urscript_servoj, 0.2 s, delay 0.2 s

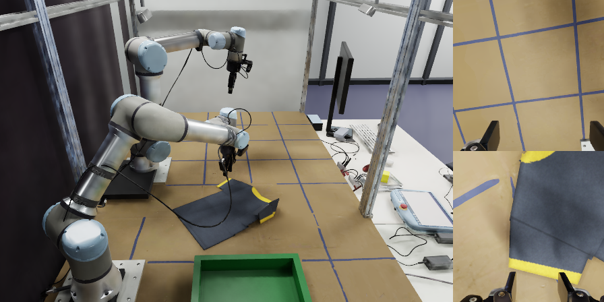R joints 136 -46 71 -115 -91 74, 431 257 61, 0 -1 -100, -47 -88 1, 46. L joints -52 -93 -85 -95 96 47, 458 601 360, -10 5 -99, -15 -99 -4, 87. Camera 393 -1074 903, 2 88 -48, 100 -2 0
servoj([2.3695, -0.7986, 1.2331, -1.9995, -1.5872, 1.2968]) # right
rq_move(122) # right
servoj([-0.9084, -1.6169, -1.4863, -1.6553, 1.6821, 0.8153]) # left
rq_move(1) # left

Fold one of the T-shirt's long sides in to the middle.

servoj([2.3136, -1.0613, 1.3862, -1.8961, -1.5853, 1.0775]) # right
